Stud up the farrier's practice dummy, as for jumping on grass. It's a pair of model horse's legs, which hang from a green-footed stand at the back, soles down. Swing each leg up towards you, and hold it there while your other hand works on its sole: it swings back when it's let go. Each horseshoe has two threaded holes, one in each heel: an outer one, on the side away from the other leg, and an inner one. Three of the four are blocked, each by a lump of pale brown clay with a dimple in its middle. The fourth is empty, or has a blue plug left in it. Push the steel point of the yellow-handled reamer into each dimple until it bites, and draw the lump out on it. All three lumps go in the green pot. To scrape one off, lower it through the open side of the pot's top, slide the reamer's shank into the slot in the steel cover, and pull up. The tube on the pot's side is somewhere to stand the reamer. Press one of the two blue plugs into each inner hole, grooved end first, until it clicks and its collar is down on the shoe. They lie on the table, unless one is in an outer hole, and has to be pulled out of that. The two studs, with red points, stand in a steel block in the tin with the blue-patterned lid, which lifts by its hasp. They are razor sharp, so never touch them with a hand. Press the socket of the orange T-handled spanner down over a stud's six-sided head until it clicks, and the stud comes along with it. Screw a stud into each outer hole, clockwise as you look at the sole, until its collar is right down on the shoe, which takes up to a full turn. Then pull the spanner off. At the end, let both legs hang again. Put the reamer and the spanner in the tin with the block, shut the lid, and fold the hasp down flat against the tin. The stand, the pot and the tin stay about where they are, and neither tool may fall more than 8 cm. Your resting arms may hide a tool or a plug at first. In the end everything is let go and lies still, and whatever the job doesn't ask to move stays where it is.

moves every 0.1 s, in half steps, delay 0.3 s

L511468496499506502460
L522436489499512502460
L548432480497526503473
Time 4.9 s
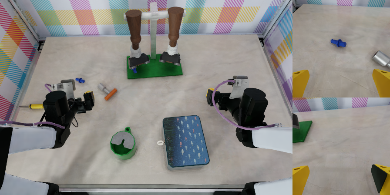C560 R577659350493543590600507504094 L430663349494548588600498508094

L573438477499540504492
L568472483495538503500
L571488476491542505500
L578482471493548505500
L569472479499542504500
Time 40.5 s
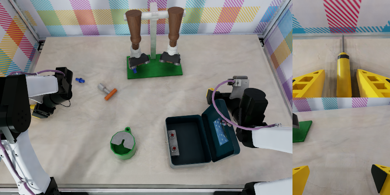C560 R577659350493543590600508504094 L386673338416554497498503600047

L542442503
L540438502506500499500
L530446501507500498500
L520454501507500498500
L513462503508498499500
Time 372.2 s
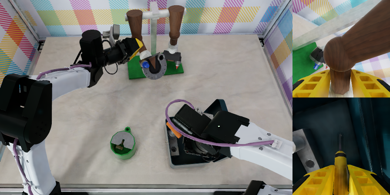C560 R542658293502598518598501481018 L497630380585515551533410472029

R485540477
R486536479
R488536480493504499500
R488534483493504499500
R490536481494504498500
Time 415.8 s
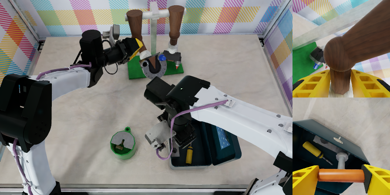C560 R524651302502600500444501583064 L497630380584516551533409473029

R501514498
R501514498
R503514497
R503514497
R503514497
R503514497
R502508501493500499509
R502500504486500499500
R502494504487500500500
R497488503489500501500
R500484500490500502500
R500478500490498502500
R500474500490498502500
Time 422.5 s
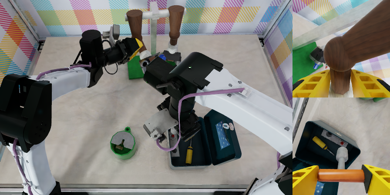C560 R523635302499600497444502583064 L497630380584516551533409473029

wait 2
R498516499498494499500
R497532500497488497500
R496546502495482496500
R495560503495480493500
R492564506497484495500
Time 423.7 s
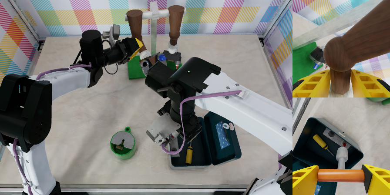C560 R524639301500600495436504577064 L497630380584516551533409473029

R491554508
R492552506
R492550506
R495552503497498495500
R495550503497508495500
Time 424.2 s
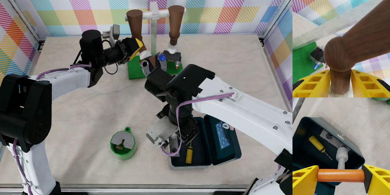C560 R524645302500600495435504575064 L497630380584516551533409473029

R495550503497516495500
R496548502495526493500
R497546503495534493500
R497546503494538495500
R497546503494542495500
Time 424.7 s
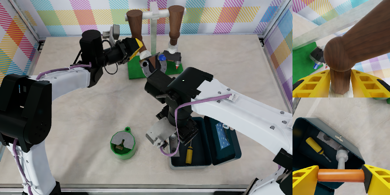C560 R523647302500600496436503577064 L497630380584516551533409473029

R497544503495532496500
R496540502497522495500
R497538500497514495500
R497536500497510495500
R497536500495508496500
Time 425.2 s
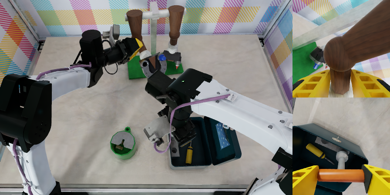C560 R523648302499600496451503587064 L497630380584516551533409473029

R497536500495506496500
R497536500495504496500
R499536502497504495500
R499536502497504495500
R499536502495504493500
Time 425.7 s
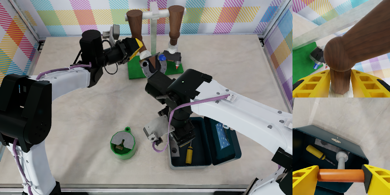C560 R523649302499600496454503589064 L497630380584516551533409474029

R500536500495504493500
R500536500495504493500
R499536502497504495500
R500536500495504493500
R500536500495504493500
R500536500495504493500
R500536500495504493500
R499536502497504495500
R499530502497504495500
R499522502
R500514500
R504508495
R508502491498500499500
R503498497
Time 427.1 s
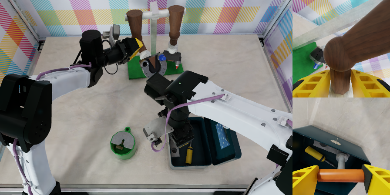C560 R523651302500600494455505589064 L497630380584516551533409474029

R496496502
R503492497
R508490491
R503488497
R496484502
R503482497
R508480491
R504484495
R497482500
R503478497
R508478491
R509478489
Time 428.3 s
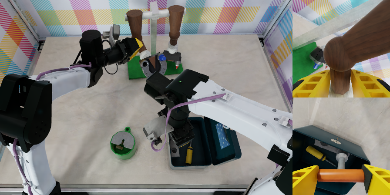C560 R523650302500600494455505589064 L497630380584516551533409474029

R506470492
R503460497
R501452498
R503446497502500501500
R506442492
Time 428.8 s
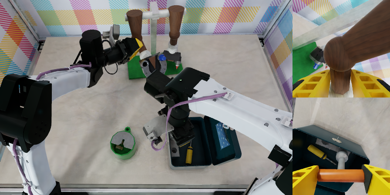C560 R523648302500600494455505589064 L497630380584516551533409474029

R509440489500500500500
R509434489502500501500
R509450489
R509464489
R509476489
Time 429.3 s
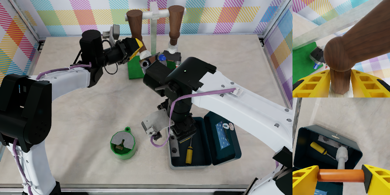C560 R522639303499600496455503589064 L497630380584516551533409474029

R508478491
R505478494
R504478495
R504478495
R504480495
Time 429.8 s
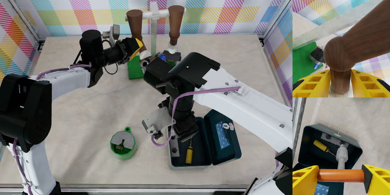C560 R523637303499600495455504589064 L497630380584516551533409474029

R504478495
R504478495
R504478495
R504478495
R504478495
R504480495
R503484497
R503490497
R500494497
R498496499
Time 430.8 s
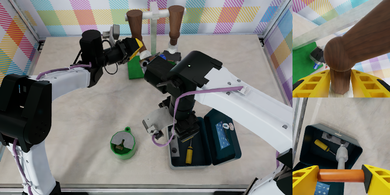C560 R523635302499600495455504589064 L497630380584516551533409474029

R498496499
R498496499
R498496499
R498496499
R498496499
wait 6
R501484506511496509490
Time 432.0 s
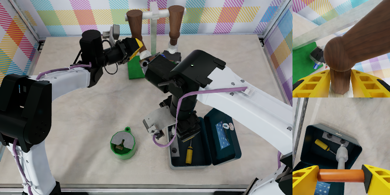C560 R523634302498600496455503589064 L497630380584516551533409474029

R500468510521492515490
R490468525532482518490
R480480543537474518490
R473498558541470513490
R467506566544468510490
R465498572548466508490
R463486573552466509490
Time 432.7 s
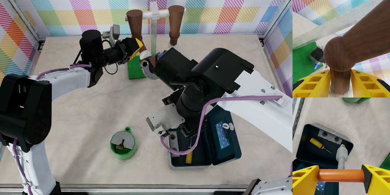C560 R524626303488599508451487586064 L497630380584516551533409474029

R463476573556468510490
R463472573558470508490
R462464572559470507490
R462458572559472507490
R463454571560474505490
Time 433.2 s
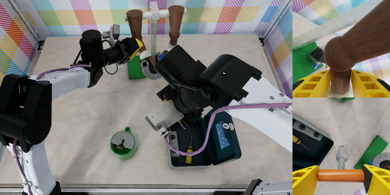C560 R520624312480594528438466571064 L497630380584516551533409474029

R464448569563476505490
R467440569566478505490
R468432567566480505490
R468438567560484505490
R468446567553488505490
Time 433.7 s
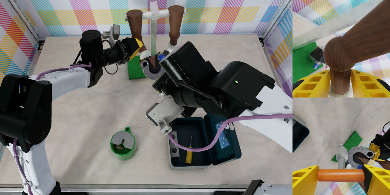C560 R517617320471582549430447547064 L497630380584516551533409474029

R469470563542494503490
R470486558530498504490
R473498552523500503490
R474506548519500502490
R475514549514502501490
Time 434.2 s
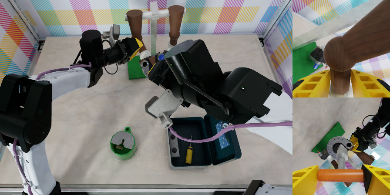C560 R513609327464568564426437526064 L497630380584516551533409474029

R477522551513504500490
R478524552512504502490
R479522550512504502490
R482518547512504502490
R483514543512504502490
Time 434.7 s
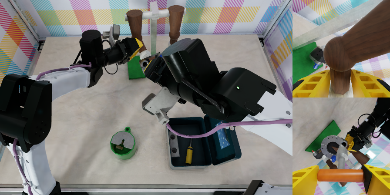C560 R511609329463566566426436522064 L497630380584516551533409474029

R486512540512504502490
R487512538512504502490
R488512537512504502490
R488512537512504502490
R488512537510504503490
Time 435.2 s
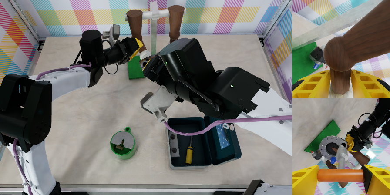C560 R510610331463565566426436522064 L497630380584516551533409474029

R488514537510504503490
R488512537509504502490
R489512535510504500490
R489512535510504500490
R488512534510504500490
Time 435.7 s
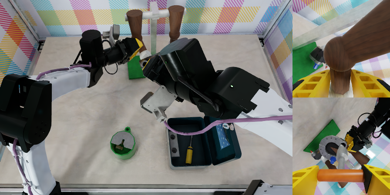C560 R510610331463565566427436522064 L497630380584516551533409474029

R488512534509504502490
R489512535509504502490
R488512534510504500490
R488512534510504500490
R489512535510504500490
R489512535510504500490
R488512534510504500490
R488512534509504502490
R488512534509504502490
R488512534510504500490
R489512535510504500490
R489512535510504500490
R489512535510504500490
R489512535509504502490
R488512534509504502490
R489510532509504502490
R489504530510502503490
R490502528510502503490
R490504528510504503490
R488504527510504503490
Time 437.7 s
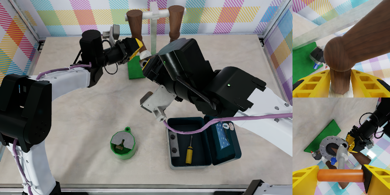C560 R510611332463565566426436522064 L497630380584516551533409474029

R490504528510504503490
R490502528510504503490
R488502527510502503490
R490504525510502503490
R490504525510504503490
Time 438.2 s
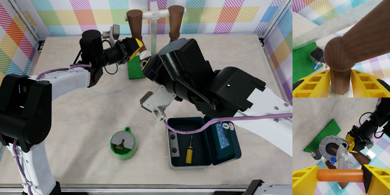C560 R510611332463565567426436522064 L497630380584516551533409474029

R490502525509504505490
R490500525509504505490
R490498525510504503490
R490498525510504503490
R490498525509504505490
R488500527509502505490
R488498527509502505490
R490500525509502505490
R490498525509502505490
R488500527509502505490
R487498525509502505490
R488498524509502505490
R488500524509502505490
R487498525509502505490
R490500525509502505490
R488498524509502505490
R487498525509502505490
R488500524509502505490
R488500524509502505490
R488498527509502505490
R488500524509502505490
R488498524509502505490
R490498525509502505490
R488498524509502505490
R488500524509502505490
R488500524509502505490
R488498524509502505490
R488500524509502505490
R487500525509502505490
R490500525509502505490
R490498525509502505490
R487498525509502505490
R487500525509502505490
R487496528511502506490
R489494532511502506490
R488492537512502507490
R487490538512502507490
R484490536512500507490
R483492530512500507490
R483490527511500509490
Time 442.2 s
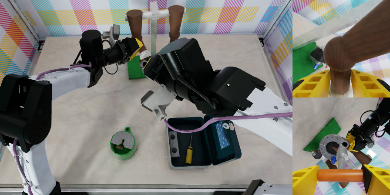C560 R511611333464565567426436522064 L497630380584516551533409474029

R483490527511500509490
R484492526509500508490
R484492526509500508490
R484492526509500508490
R484492526509500508490
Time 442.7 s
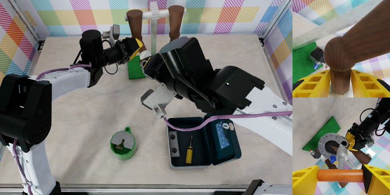C560 R511611334464564568426436521064 L497630380584516551533409474029

R484492526509500508490
R484492526509500508490
R485494521509500508490
R487492515508500506490
R490494510506500505490
R492496506
R493498505
R495500506
